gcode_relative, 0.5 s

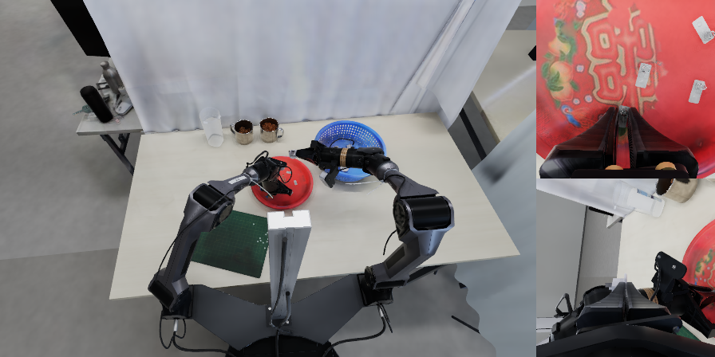R 374 -102 254, 42 84 -35, 10 -43 -90, 2. L 377 -14 20, 18 -10 -98, -47 -88 1, 12. Camera -161 35 972, 53 -3 -85, -6 -100 0

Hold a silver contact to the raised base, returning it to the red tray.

T1 G91 G1 X0.0 Y0.0 Z0.0 A0.0 B0.0 C0.0 S0.0
T2 G91 G1 X-26.9 Y21.5 Z32.8 A-0.4 B-0.4 C-1.3 S0.0
